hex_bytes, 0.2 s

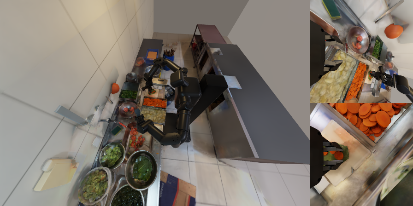R -65 1153 939, 2 100 2, -56 -1 83, 32. L -165 954 428, -23 71 67, 94 0 33, 49. Camera 1185, 1 85 53, 100 -1 0

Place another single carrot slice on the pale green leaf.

809803818800800800CEC800800800800800800874
